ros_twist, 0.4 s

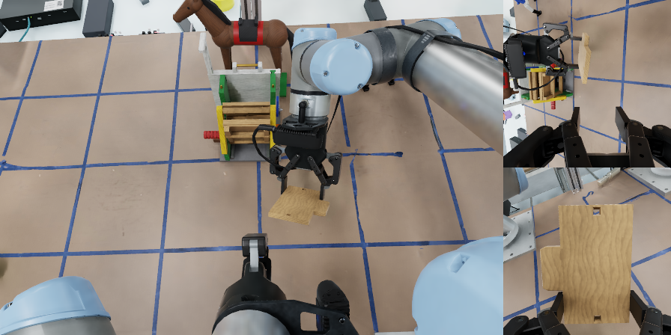R 395 -97 140, -70 6 -71, 30 93 -21, 76. L 242 -9 311, 56 -5 -83, -83 -1 -56, 45. Camera 175 -20 791, 40 4 -91, -2 -100 -5

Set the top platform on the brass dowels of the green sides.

right_twist: {linear: {x: -0.079, y: 0.053, z: 0.058}, angular: {x: 0.23, y: 0.23, z: 0.30}}
right_gripper: {position: 0.036}
left_twist: {linear: {x: 0.000, y: 0.000, z: 0.000}, angular: {x: 0.00, y: 0.00, z: 0.00}}
left_gripper: {position: 0.045}
